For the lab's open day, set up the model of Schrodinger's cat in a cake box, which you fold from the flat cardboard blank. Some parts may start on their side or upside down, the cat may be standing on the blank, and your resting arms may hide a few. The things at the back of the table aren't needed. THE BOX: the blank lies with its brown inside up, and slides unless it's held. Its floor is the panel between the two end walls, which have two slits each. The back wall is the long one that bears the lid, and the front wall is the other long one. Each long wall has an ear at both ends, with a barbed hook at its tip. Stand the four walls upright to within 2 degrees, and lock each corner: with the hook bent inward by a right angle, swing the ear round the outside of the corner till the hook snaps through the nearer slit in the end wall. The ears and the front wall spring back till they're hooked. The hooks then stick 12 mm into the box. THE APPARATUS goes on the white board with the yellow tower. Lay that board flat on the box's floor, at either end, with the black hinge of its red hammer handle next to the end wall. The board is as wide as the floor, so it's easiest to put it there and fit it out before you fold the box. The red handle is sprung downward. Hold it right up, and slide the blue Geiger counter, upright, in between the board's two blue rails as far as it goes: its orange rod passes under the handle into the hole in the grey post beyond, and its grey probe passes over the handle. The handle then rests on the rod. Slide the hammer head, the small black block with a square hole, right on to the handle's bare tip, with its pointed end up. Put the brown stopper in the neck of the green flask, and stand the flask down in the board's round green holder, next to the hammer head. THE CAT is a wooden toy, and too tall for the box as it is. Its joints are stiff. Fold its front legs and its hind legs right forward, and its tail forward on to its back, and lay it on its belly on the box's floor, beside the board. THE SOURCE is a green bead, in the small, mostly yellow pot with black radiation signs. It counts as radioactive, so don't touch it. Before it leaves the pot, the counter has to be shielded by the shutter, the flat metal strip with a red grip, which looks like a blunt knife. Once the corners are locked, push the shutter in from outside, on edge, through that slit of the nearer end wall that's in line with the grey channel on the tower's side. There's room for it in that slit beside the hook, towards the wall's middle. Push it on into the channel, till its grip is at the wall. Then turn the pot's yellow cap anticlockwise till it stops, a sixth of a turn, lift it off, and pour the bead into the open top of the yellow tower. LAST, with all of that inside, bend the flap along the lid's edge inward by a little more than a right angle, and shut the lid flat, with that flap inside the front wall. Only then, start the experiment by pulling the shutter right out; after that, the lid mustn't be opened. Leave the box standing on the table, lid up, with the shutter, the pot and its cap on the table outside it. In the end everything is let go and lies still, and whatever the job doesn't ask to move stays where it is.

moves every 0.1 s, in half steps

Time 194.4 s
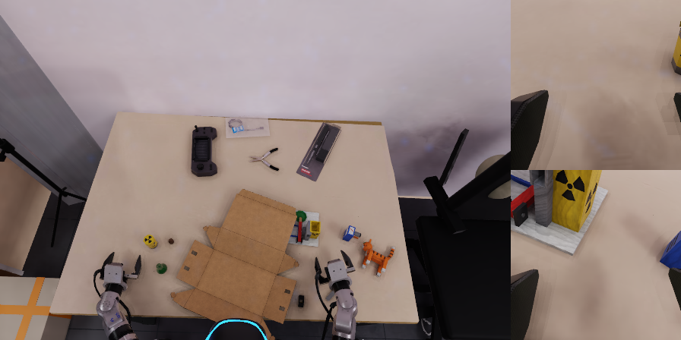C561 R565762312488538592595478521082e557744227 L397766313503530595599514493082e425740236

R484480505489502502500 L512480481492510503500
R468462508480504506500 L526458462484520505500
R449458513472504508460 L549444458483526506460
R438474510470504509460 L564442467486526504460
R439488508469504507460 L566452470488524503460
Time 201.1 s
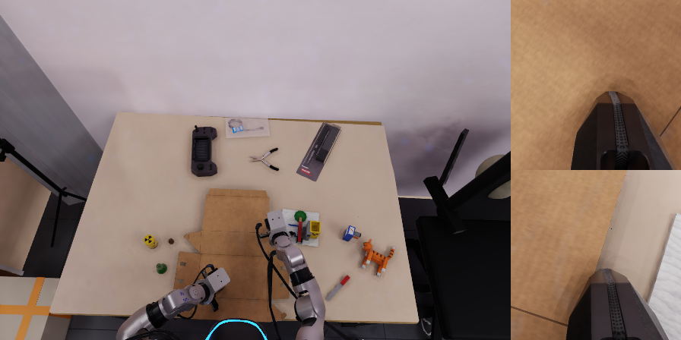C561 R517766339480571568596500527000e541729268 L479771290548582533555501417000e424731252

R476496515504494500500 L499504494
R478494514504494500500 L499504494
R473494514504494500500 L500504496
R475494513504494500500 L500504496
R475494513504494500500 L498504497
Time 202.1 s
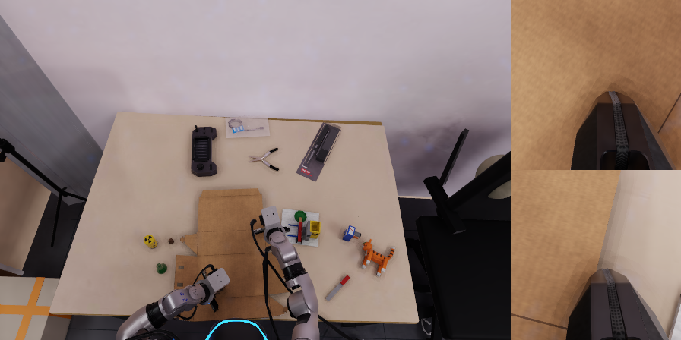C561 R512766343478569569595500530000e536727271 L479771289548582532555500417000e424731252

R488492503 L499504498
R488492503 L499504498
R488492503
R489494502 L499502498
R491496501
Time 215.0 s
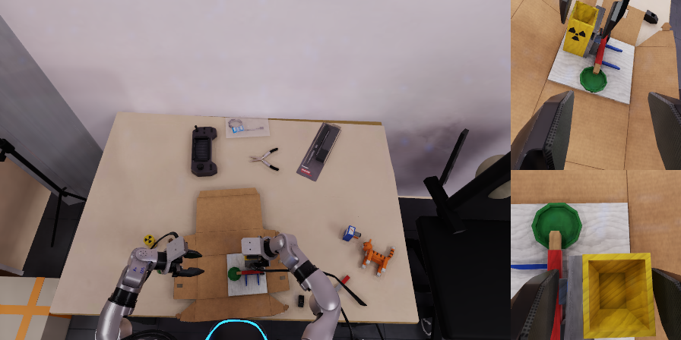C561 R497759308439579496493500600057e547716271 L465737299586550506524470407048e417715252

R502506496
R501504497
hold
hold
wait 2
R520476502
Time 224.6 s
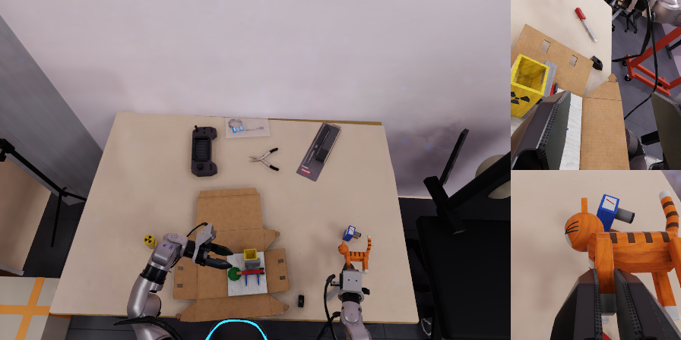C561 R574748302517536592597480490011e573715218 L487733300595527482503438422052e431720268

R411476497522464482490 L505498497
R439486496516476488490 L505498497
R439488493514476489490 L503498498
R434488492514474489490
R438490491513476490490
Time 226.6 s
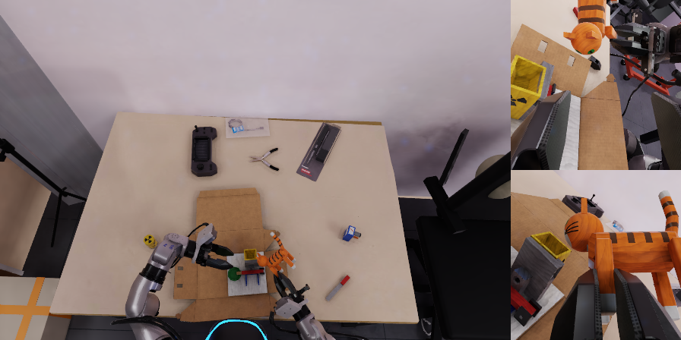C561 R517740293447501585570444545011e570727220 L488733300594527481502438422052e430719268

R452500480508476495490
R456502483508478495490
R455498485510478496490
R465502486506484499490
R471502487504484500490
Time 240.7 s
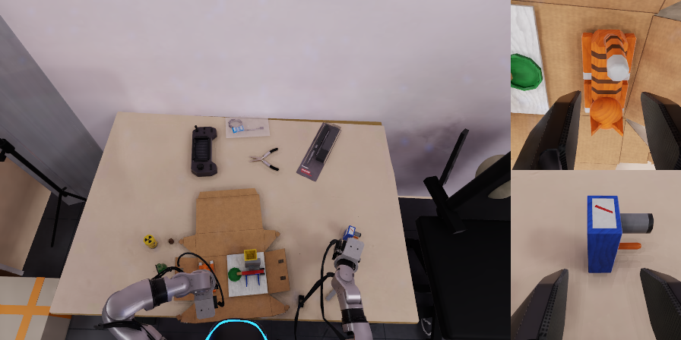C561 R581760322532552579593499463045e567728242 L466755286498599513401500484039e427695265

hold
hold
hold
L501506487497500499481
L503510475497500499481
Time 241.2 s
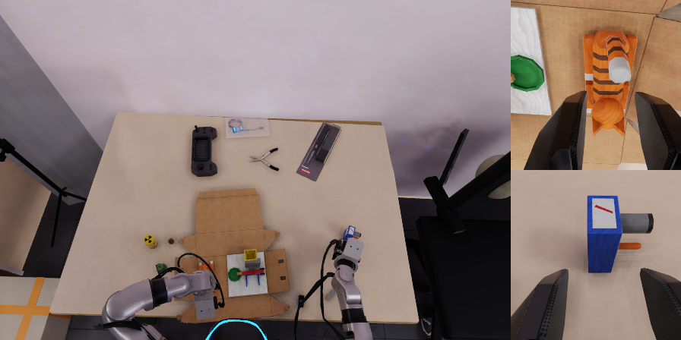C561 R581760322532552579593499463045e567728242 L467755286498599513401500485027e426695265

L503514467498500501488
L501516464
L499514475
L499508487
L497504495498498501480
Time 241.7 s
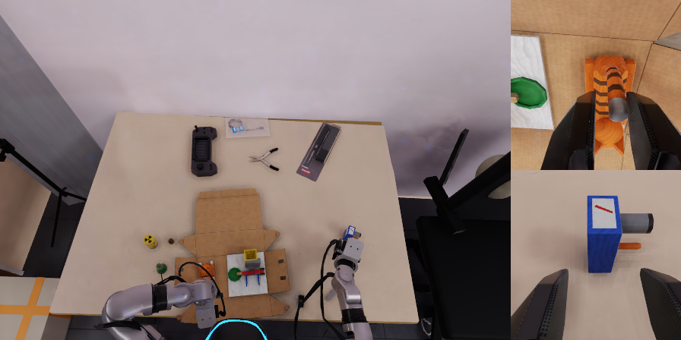C561 R581760322532552579593499463045e567728242 L468756281498599514401500485015e426696264

L495504496498498501480
L497504495497500499491
L495504496498498501491
L496504498498500501491
L497504502485500498491
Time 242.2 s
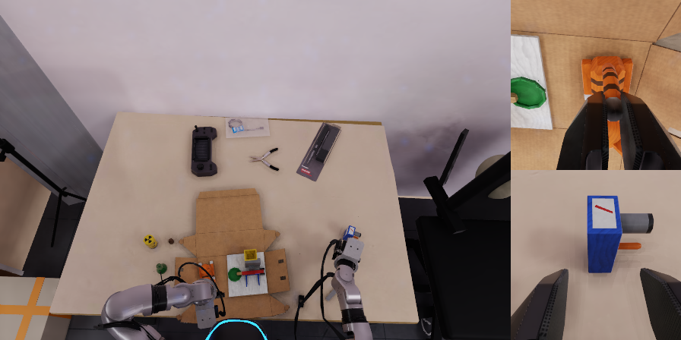C561 R581760322532552579593499463045e567728242 L467757281498599513401500485009e426696265

L497502507469500496491
L497502507459498495491
L498502508456498494491
L495502508456498494491
L495502508455498493491
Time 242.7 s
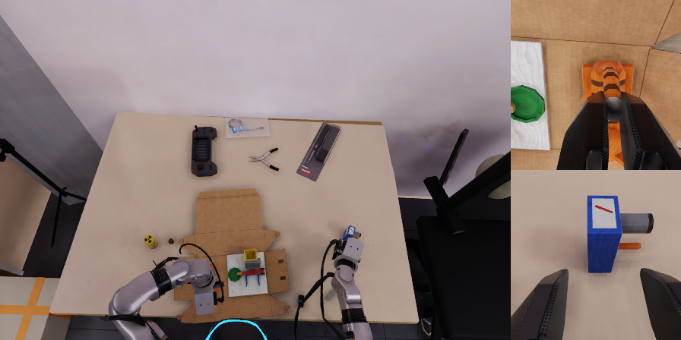C561 R581760322532552579593499463045e567728242 L467756283502599486401500486009e430698268

L495504508457496491491
L495504508458496493491
L495508510464498494507
L495510515471498495500
L494516520482496497500
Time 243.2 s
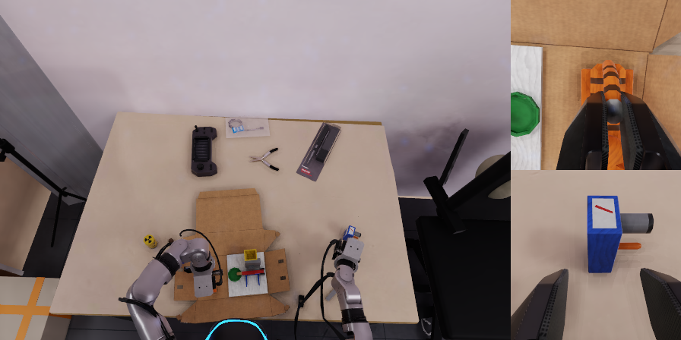C561 R581760322532552579593499463045e567728242 L467758286505592462401500486010e437703274

L493518523492496498500e532512518
L493522523e533508515
L492524521
L495516515499498498514
L495506508500498500505
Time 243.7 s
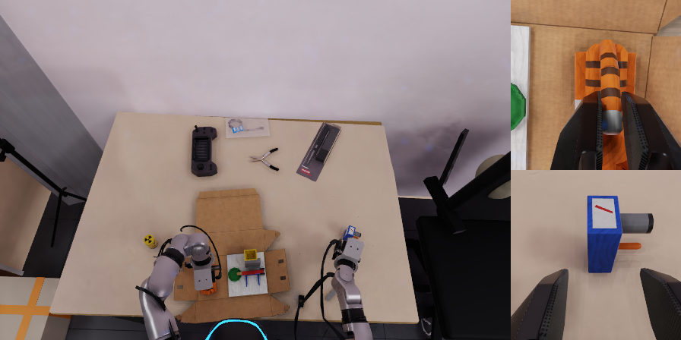C561 R581760322532552579593499463045e567728242 L465763290505591459401499485016e442707277

L501496506
L503494505
L503494505
L503494505
L503494505
L503476505506498499500
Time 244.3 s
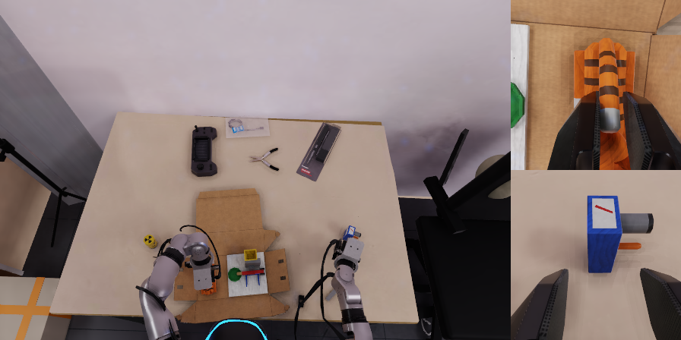C561 R581760322532552579593499463045e567728242 L465762290506591459401499485016e442706277

L502460503509498499500
L503450501510500501500
L501454497509502504500e494446490
L501472497506502501491e501462494
L500492493498500501491
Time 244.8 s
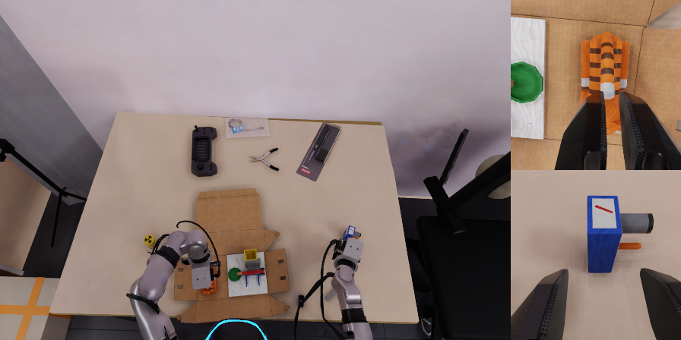C561 R581760322532552579593499463045e567728242 L465753292505594467401500484011e440697275

L500504493496500500495
L502502496
hold
hold
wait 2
L501512502
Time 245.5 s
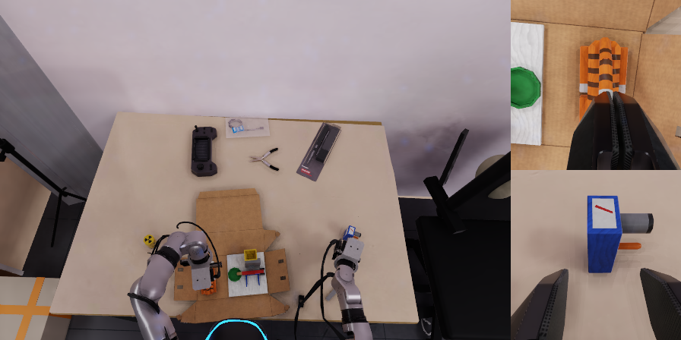C561 R581760322532552579593499463045e567728242 L465753291505594465401500484003e440697275

L501520502
L498520504
L498516504
L498518504
L497520502
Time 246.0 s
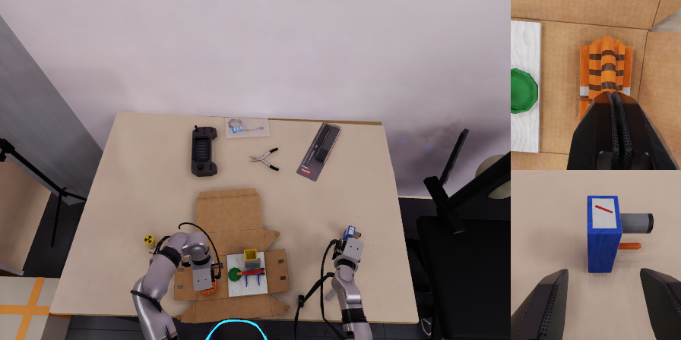C561 R581760322532552579593499463045e567728242 L466757291505594465401500485003e441699276

L498518504
L498518504
L498518504
L497512502
L497510502
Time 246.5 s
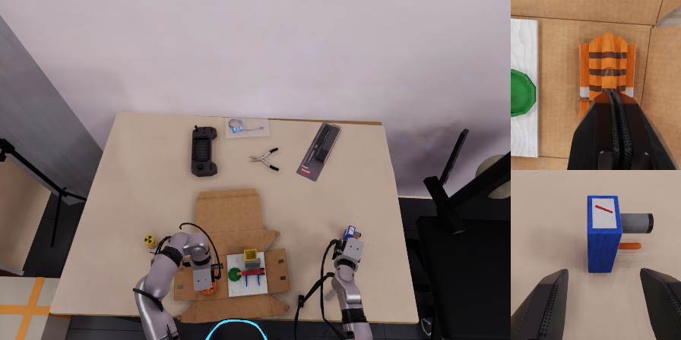C561 R581760322532552579593499463045e567728242 L466759291505594465401501486002e442701276

L497510502
L496510500
L497510499
L497510499
L497510499
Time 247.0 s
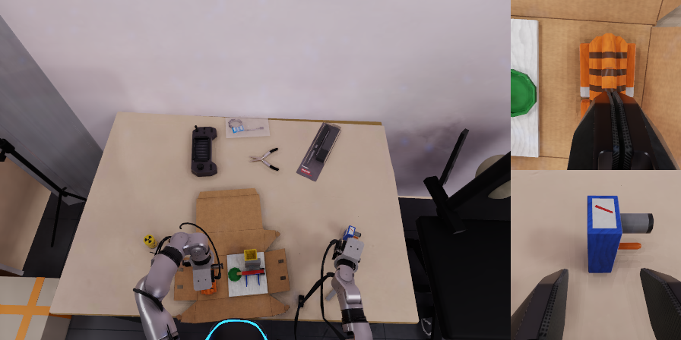C561 R581760322532552579593499463045e567728242 L466759291505594465401501487002e442701276

L496510500
L496510500
L496510500
R507510519 L497506499499496503513
R515518535 L496502500499496503513
R516520533 L497502499499496503509
R515520517 L498490501
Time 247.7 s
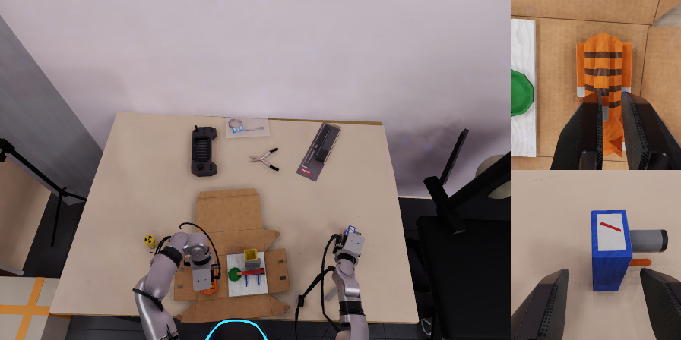C561 R583762327532552579593501462045e565728247 L465759291505594466401500486014e442700276

R511516510 L500478500
R506512513 L499470498
R505508511 L499474498
R502508511 L499480498
R501506509 L500482500e506478499
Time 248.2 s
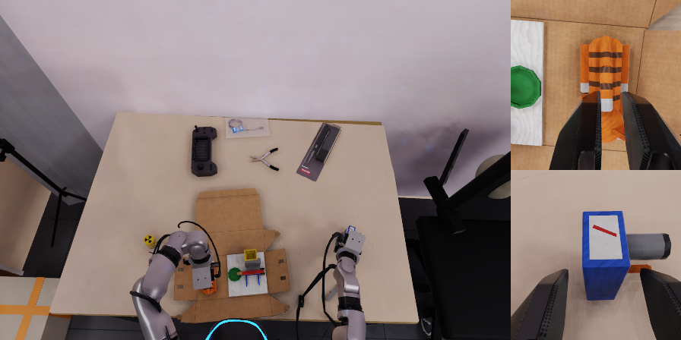C561 R584764329532552579592501462045e564729249 L466754291505594466401499485014e441697276

R499506510 L498480501e509476499
R501504509 L497484499
R499504510 L497486499
R499502506 L498490501
R498502504 L498494501
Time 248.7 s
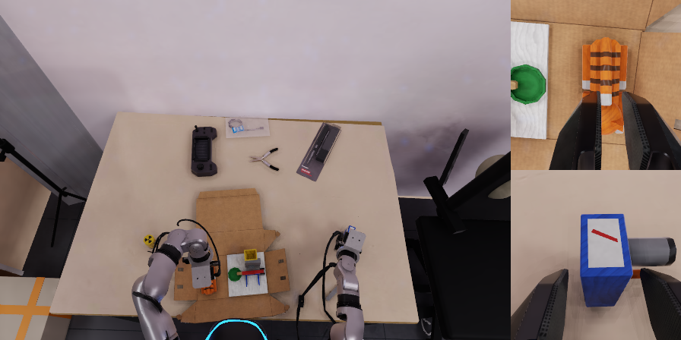C561 R585765330532552579592501462045e563729251 L466751291505594465401500485014e442694275

R496500505501500497465
R498500504501500497465
R495500503501500497477
R497498502501498497489
R497498502500500500489
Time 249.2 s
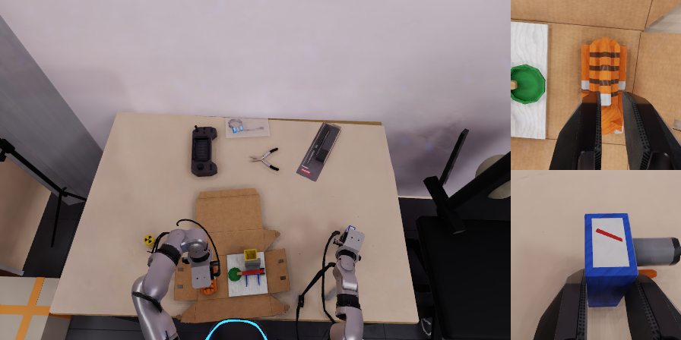C561 R585765330533552579592500462022e563729251 L466751291505594465401500485014e442694275

R498498501500500500489
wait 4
R499478498500496500490 L508506502498484497500
R497456495501490502490 L517510504496468493500
R491446482501476502490 L523514502495458492500
R481454469499464503490 L524518501493456493500
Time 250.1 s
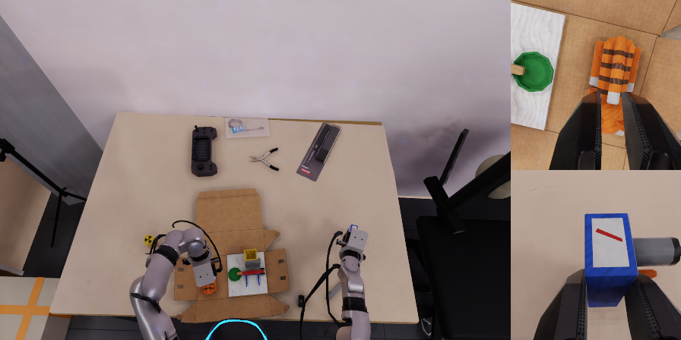C561 R585758328527551581595497470022e566725247 L468751293514593466405502467014e441694275

R465460463499456503490 L523520500491454494500
R451460462502452503490 L524520501490454492500
R440464460502452503490 L524520501490454492500
R435462460503452505490 L524520501492456491500
R429464462505454504490 L524520501493456493500
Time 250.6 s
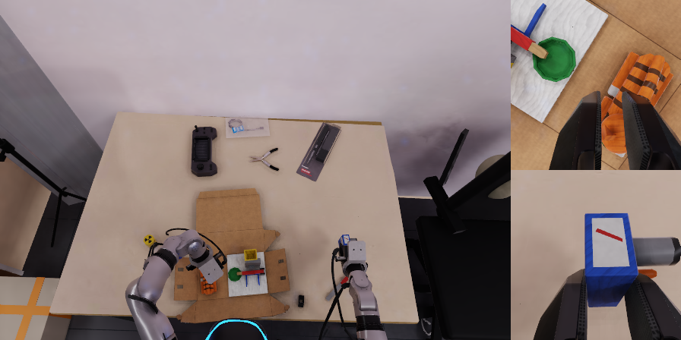C561 R575753318497554584600498505022e572717236 L473755294531590470422505438014e439694274

R426466461505456504490 L523520502493458493500
R446474475505470504490 L516514499492470495500
R446474477505472504490 L516512499494472494500
R442478471505470504490 L518514498494468494500
R447482472504472502490 L516514499494472494500
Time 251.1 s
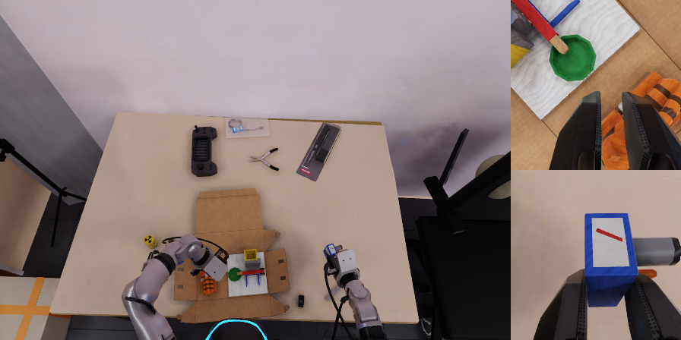C561 R563750310477554581596499528022e574711230 L476757295540588475438506421014e437694273

R441480473505470504490 L516514499494472494500
R437482471504468502490 L518514503494470494500
R443488469503472501490e500492486 L515514498492472495500
R440486472504470500490e500498486 L515514498492470495500
R436488469504468500490 L516516499494468494500
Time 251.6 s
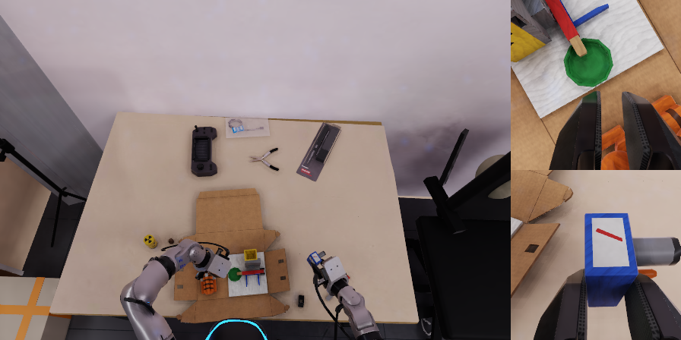C561 R548748303456552573586501551022e574708227 L480759296549585483459505409014e436694272

R443494469502470499490 L516516499494472494500
R440494469502470499490 L516516499494470494500
R437496466502468499490 L518514498494468494500
R444500467499472498490 L517514497494472494500
R441504466499470498490 L517514497492472495500e489516497
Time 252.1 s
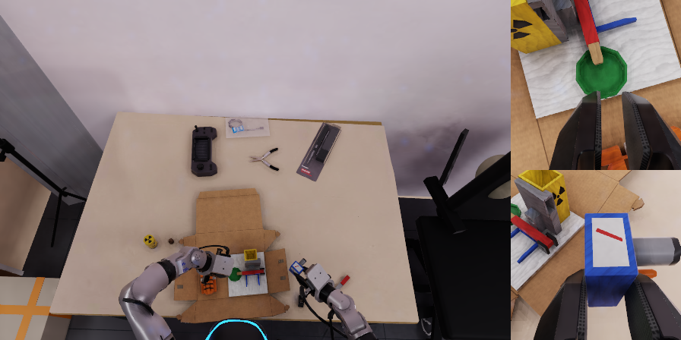C561 R534747296440552561572500570022e574707227 L483762297555583492481503402014e436695272

R436506465499466498490 L519514500494468494500e489518497
R445508468499470498490 L520508502497472495500
R446516466496470500490 L524506501496472493500
R441522462494466499490 L523512502495466492500
R453518470494474499490 L520510497496474493500
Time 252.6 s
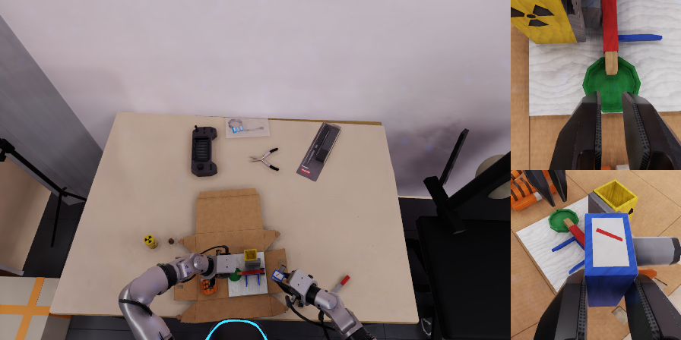C561 R519746290426550545551498586022e574711231 L485764298559581504506501400014e434697272

R457526468493470497490 L514504496498488497500
R450528470492466498490 L510500494
R443532472494458499490 L507500496
R452542476492458495490 L508500495
R476536484492472495490 L508500495
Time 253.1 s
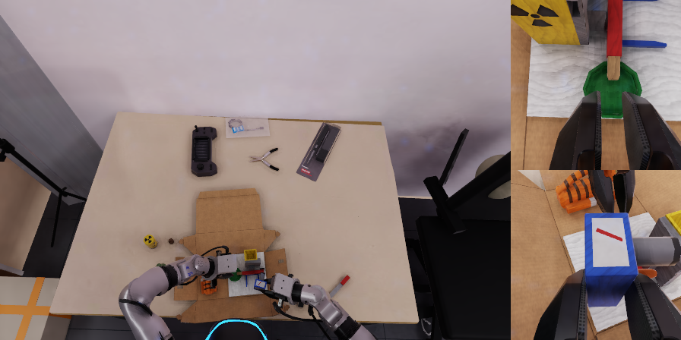C561 R508749285417550523526498596022e572718238 L486765298559581506510500401014e434698272

R485536491492476495490 L507500496
R488534496493476497490
R481530500497474499490
R493524500496484498490
R498522501496486498490
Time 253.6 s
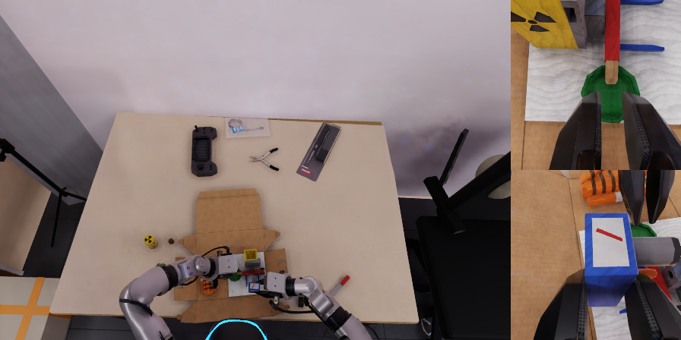C561 R503755284415553506507500600022e568724244 L487765298559580506510500400014e434698272

R499518503497486499490
R496518505498486501490
R499520506498486501490
R497520507498486501490
R499518506497486499490
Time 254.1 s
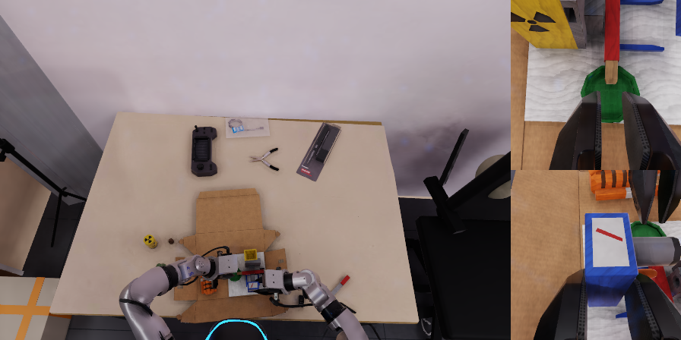C561 R502758285415552496495500600022e565727248 L487765298559580506510500400014e434698272

R499512503497492499490
R502506499
R500502500
R500502500
hold
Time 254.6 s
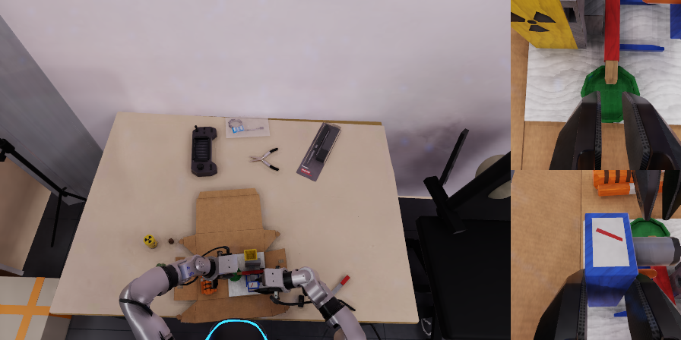C561 R502759286415553493493501600022e564728249 L487765298559580506510500400014e434698272

hold
hold
R499508498
R500512500502500499490
R502516499
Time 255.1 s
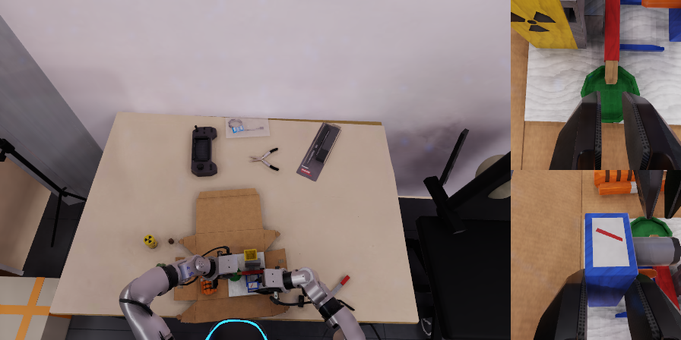C561 R502760286415553493492501600022e564728249 L487765298559580506510500400014e434698272

R502516499
R502516499
R500516500
R500514500
R500510500
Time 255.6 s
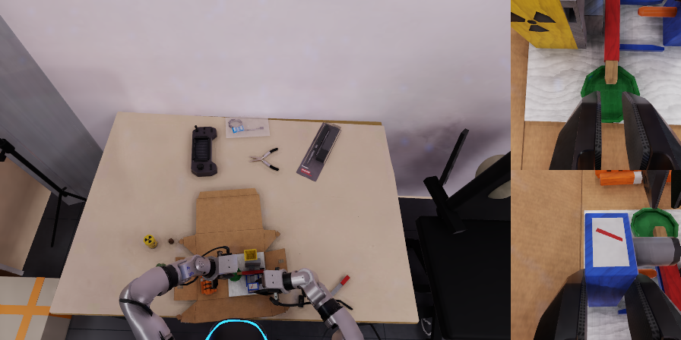C561 R503763285416553493492501600022e563729249 L487765298559580506510500400014e434698272

R500504500
R500502500502500499514
R501504497500500500512
R501502497500500500508
hold
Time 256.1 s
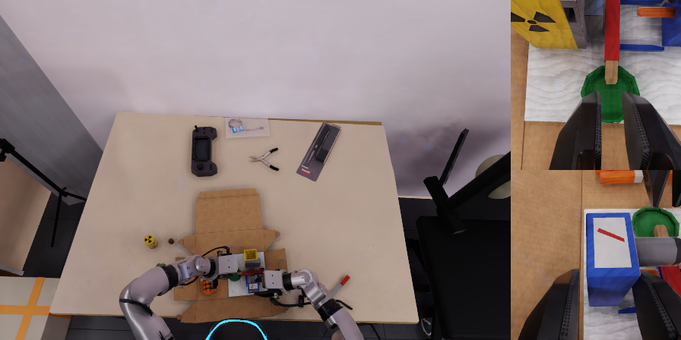C561 R503763285415553493492500600032e563729249 L487765298559580506510500400014e434698272

hold
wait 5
R525484503
R550468504 L502498499
R544468506
R531452504506494499500
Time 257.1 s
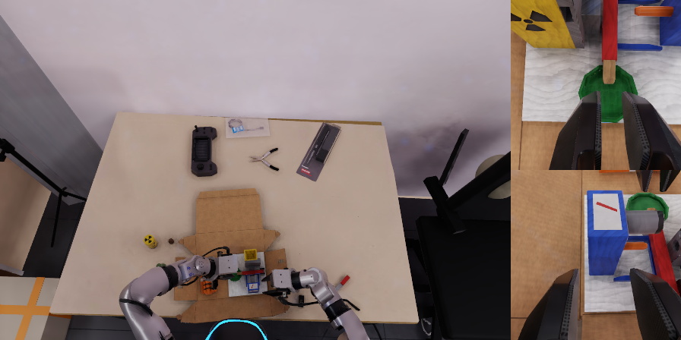C561 R509761286417555494492500600032e566726247 L487765297559580505509500400015e434698272

R529440501512486493500
R536428497520478487500
R530428491522474486500
R524436485525470484485
R518444484525468484485
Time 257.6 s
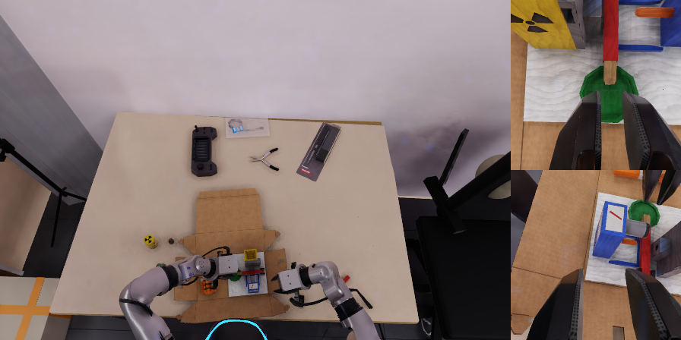C561 R517748285425565490477489597027e569717247 L487765298559580506509500400015e434698272

R516458481527468483491
R514470482529470482500
R512482481531470481500
R508488483532470483500
R508496486533470482500e505470490
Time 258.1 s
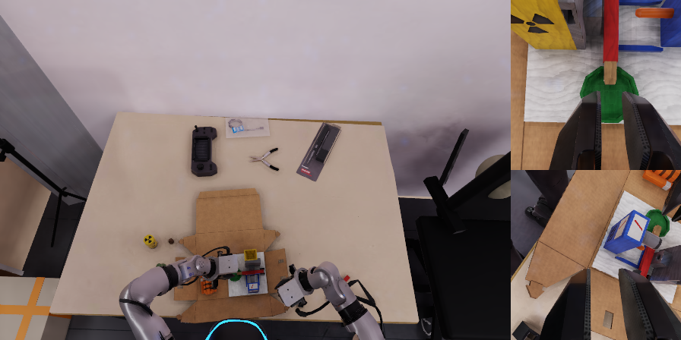C561 R519743280437576487453475585018e571711245 L487764298559580506509500400015e434698272

R506502487533470482500e505470490
R503510489532470483500
R498516489531470485500
R496514498533472484500
R496514500534472483500
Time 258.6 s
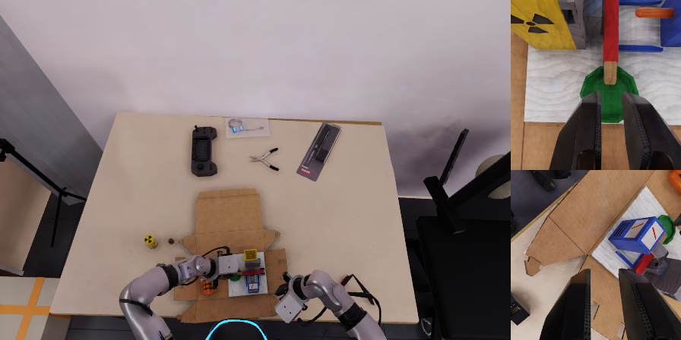C561 R519745277451587495430464562018e571708244 L487764298559580506509500400015e434698272

R492514505534474483500
R488514507535474485500
R482516509536474487500
R480520510536474487500
R474526511536474487500
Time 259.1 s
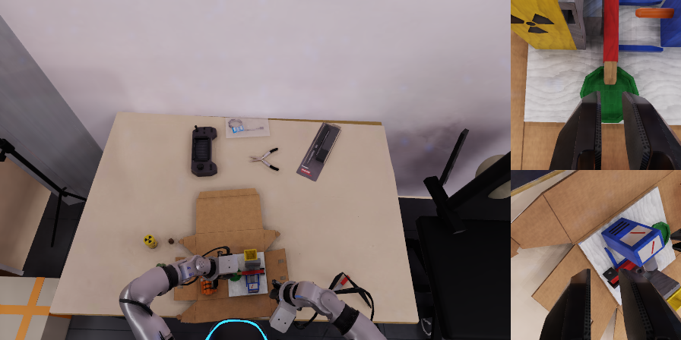C561 R516748277459591509416459535018e570710246 L487764298559580506509500400015e434698272

R473530514536476487500
R469538515536476487500
R469544515538476486500
R467552511535478488500
R473552510531484490500
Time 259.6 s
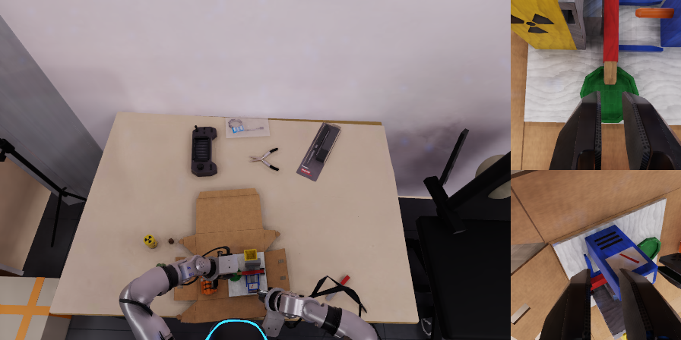C561 R508757279463589526409460508018e567718250 L487764298559580506509500400015e434698272

R478546509525488491500
R488528507517492494500
R490524504513494494500
R492524503510494496500
R488524500510494496500
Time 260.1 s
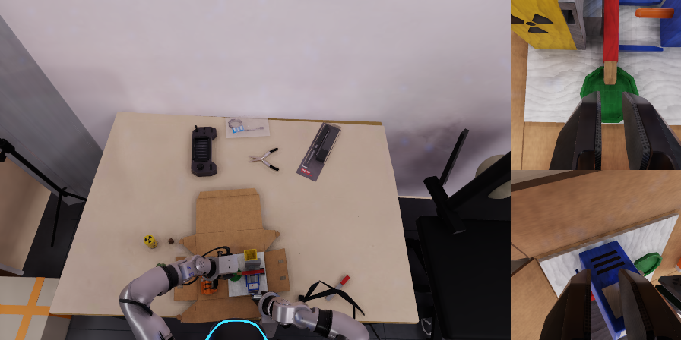C561 R505763280464587534407463497018e565724251 L487764298559580506509500400015e434698272

R492522503508496497500
R492520503508496497500
R492520503506496499500
R491518501506496499500
R493518500505496497500
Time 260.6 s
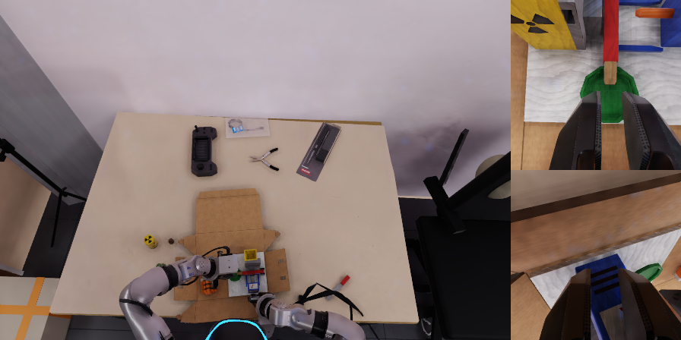C561 R503767280464586537407464493018e564727250 L487764298559580506509500400015e434698272

R496512500
R497508499
R499506498
R499504498
R499504498
